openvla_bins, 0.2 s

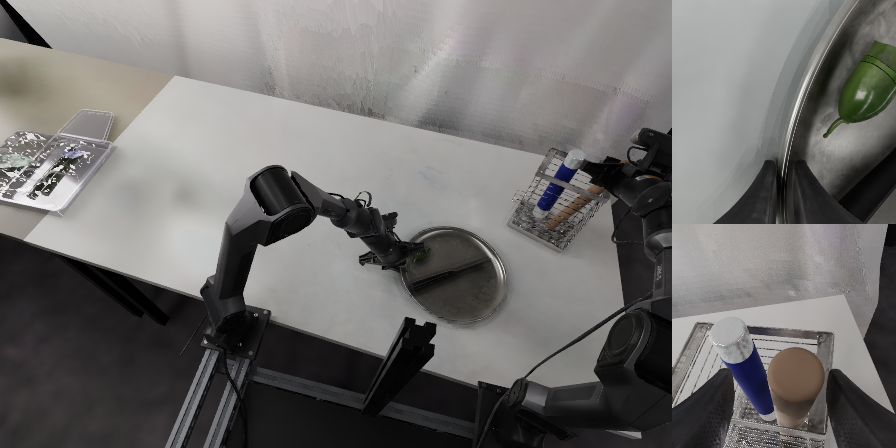R 557 -104 723, 33 -37 87, 90 40 -17, 51. L 165 106 911, 49 50 72, 87 -23 -44, 9. Camera 833, 1 -55 -83

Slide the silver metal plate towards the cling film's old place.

123 130 116 128 128 128 134 111 124 130 128 126 126 0
